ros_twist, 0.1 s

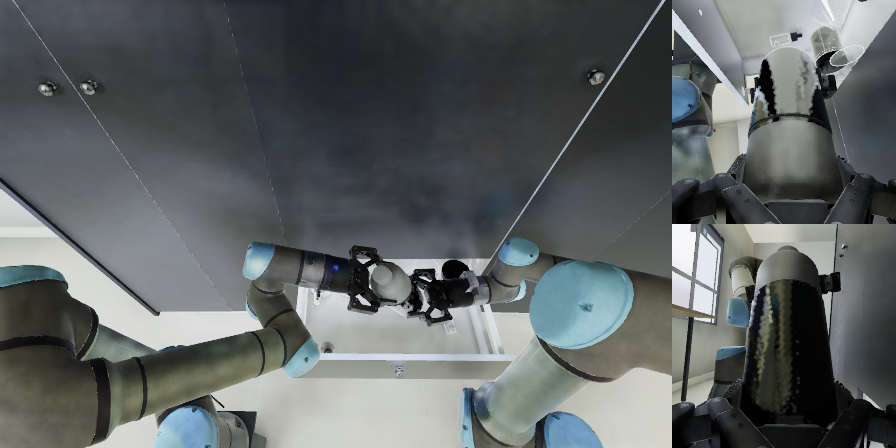R 303 -89 226, -17 98 11, 99 16 6, 83. L 287 -47 338, 2 -94 -35, 99 -3 16, 82. Camera -50 59 977, 62 3 -78, 1 -100 -3

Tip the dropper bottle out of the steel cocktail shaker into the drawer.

right_twist: {linear: {x: 0.000, y: 0.000, z: 0.000}, angular: {x: 0.00, y: 0.00, z: 0.00}}
right_gripper: {position: 0.043}
left_twist: {linear: {x: -0.010, y: 0.034, z: 0.056}, angular: {x: 0.00, y: 0.00, z: 0.00}}
left_gripper: {position: 0.043}
